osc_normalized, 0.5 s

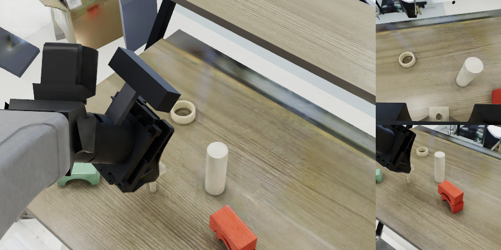R 240 103 62, 72 -10 -69, -16 -99 -2, 26. Camera -18 -200 621, 49 42 -76, 65 -76 0

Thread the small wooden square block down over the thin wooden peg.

[0.005, 0.004, -0.035, -0.024, 0.031, 0.003, 0.59]
